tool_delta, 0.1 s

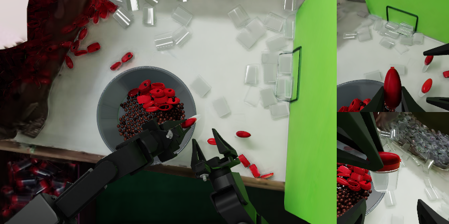R 91 1101 -3, -34 30 89, 80 -40 44, 56. L 38 1083 28, 74 52 44, 48 5 -87, 18. Camera 1298, 0 100 6, 100 0 0

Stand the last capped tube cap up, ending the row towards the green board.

R500499508500499499501 L509502505500500503486
